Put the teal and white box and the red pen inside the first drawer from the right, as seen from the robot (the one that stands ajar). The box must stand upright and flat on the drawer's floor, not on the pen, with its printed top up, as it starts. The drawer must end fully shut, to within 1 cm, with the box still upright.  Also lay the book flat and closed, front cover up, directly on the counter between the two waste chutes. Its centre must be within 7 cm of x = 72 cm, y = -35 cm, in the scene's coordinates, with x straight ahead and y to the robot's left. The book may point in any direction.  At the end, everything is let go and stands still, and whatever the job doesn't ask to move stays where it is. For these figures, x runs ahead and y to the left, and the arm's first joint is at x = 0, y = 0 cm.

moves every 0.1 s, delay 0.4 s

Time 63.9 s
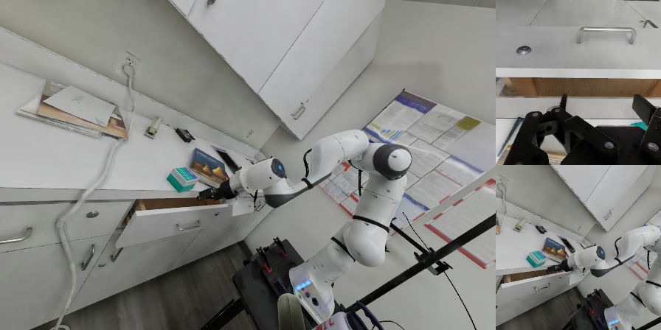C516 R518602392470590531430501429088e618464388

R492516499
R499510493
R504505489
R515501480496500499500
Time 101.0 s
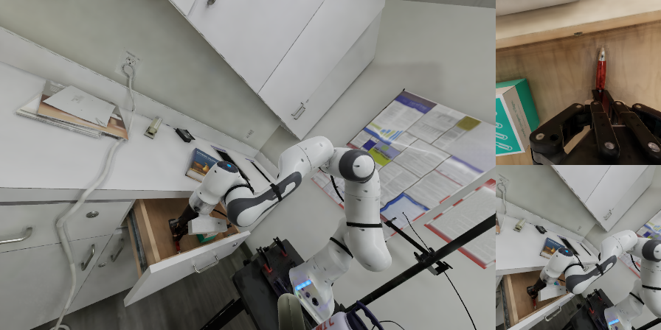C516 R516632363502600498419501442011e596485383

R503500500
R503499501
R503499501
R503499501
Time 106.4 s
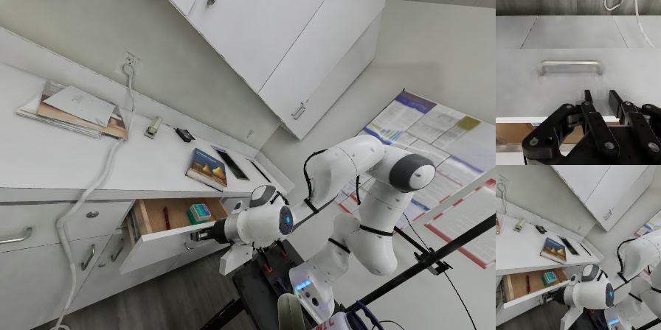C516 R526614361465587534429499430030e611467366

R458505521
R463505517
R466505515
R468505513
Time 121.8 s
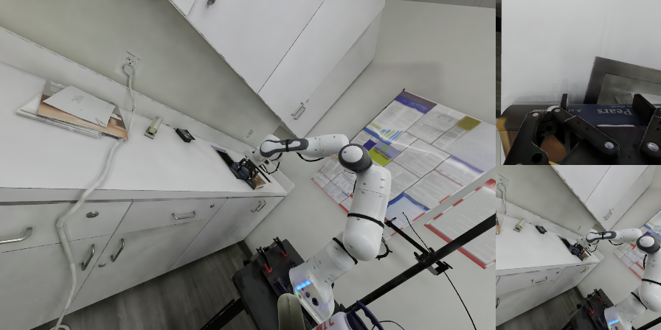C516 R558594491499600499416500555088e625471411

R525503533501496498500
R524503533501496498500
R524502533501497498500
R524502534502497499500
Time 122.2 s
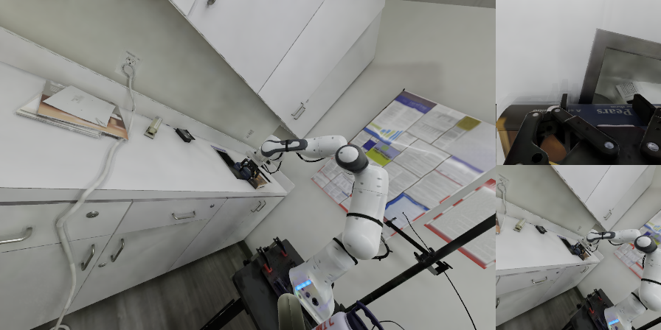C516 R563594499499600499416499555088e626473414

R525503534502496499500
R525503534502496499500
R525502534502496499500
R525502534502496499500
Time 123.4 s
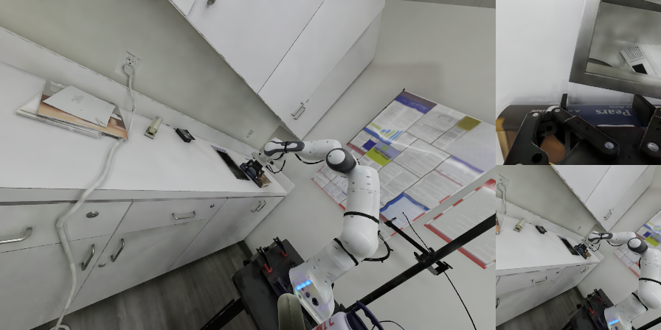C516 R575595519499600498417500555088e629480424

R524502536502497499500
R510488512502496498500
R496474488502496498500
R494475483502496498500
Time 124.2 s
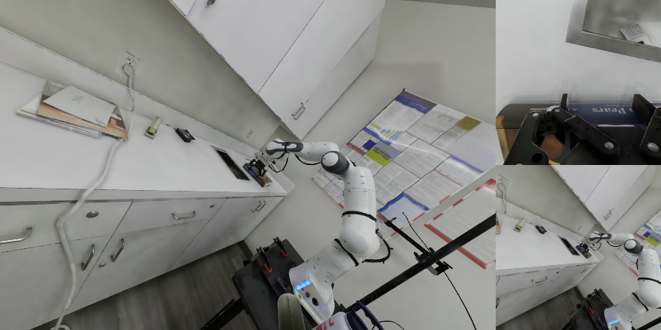C516 R579591528498600499416499554088e630484428

R510499488500499497500
R508499489
R506500490
R504502492
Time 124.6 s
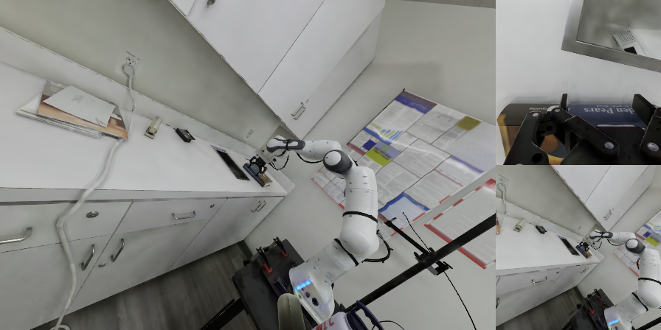C516 R578588527498600499416498553088e630482426

R502504495
R501504499
R500503502
R499502504
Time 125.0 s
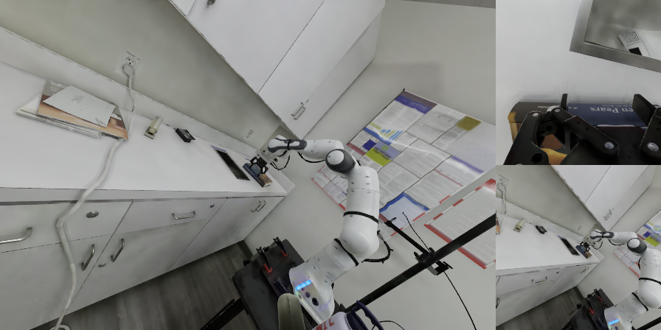C516 R579587525500600499415500553088e630480424

R498501504
R498501503
R498501503
R498501502
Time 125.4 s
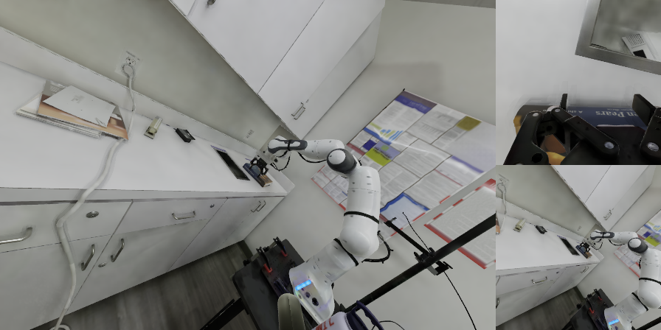C516 R580588523500600499415501553088e631479424

R499501502
R499501502
R499501502
R499501502
R499501502
R499501502
R499501502
R499501502
R499500502
R495485495
R491470488
R489456481
R489446473
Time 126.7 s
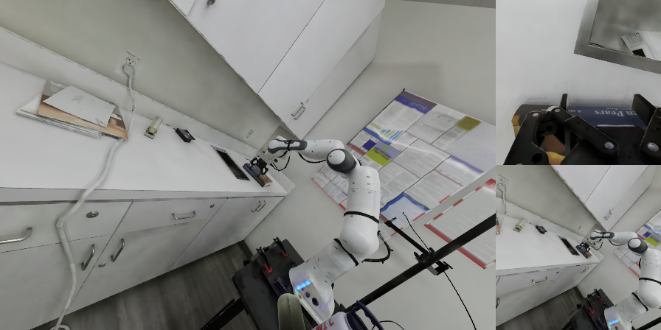C516 R580588524500600499415500553088e631479424

R496457475
R502472480
R508488484
R510497487498500498500
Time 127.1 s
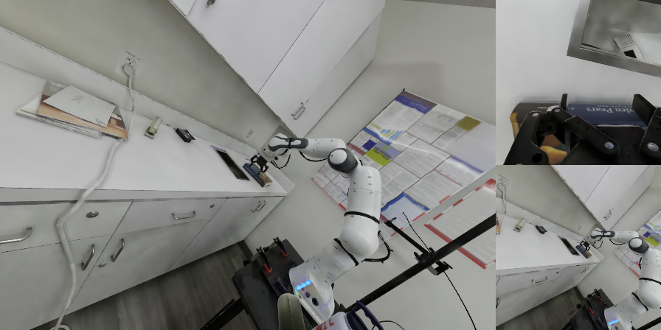C516 R575580523499600501415498553088e631477422

R510500487498500498500
R509499487
R508497489
R505495491
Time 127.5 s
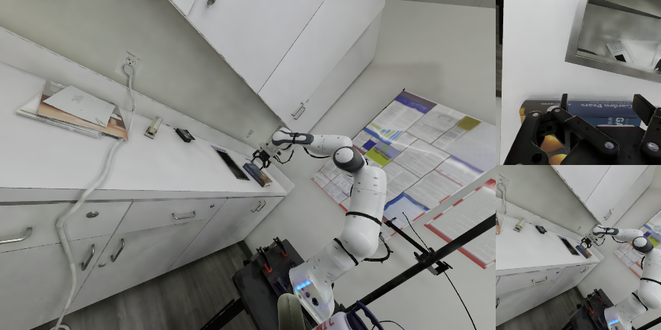C516 R573573521498600502415498553088e631474419

R503495494
R501497497
hold
R499502500
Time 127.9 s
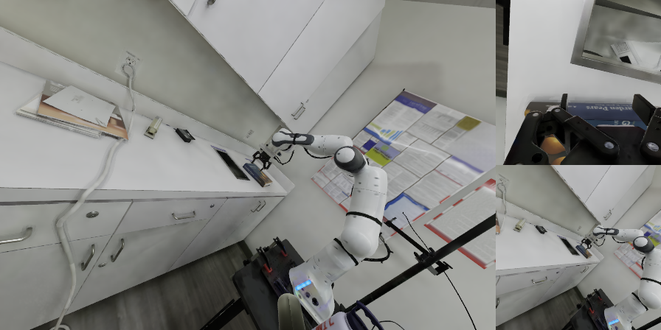C516 R576574519500600500415500553088e632473418

R498502501
R498502501
R498501502
R498501502
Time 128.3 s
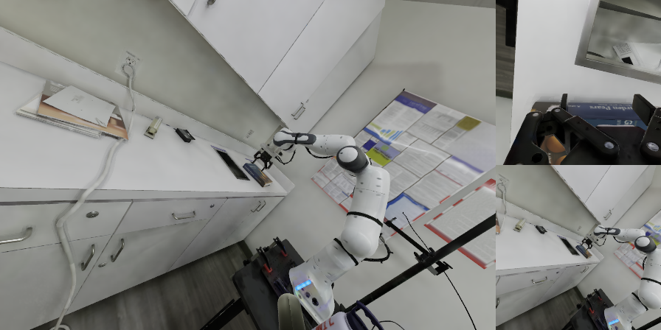C516 R576573518500600500415500553088e632471417

R498501502
R498501502
R498501502
R498501503
R499501503
R499501503
R499501503
R499501503
R499501503
R499500503
R499500503
R499499502
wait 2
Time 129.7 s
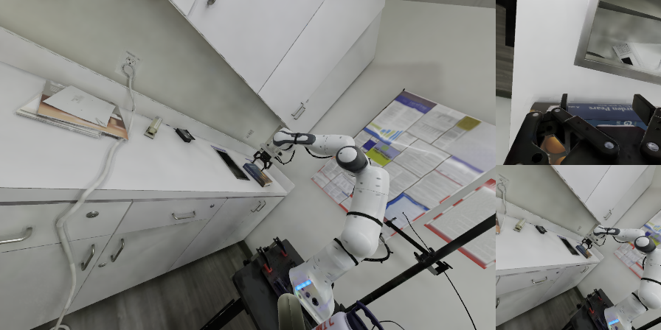C516 R576573518500600500415500553088e632472417

done
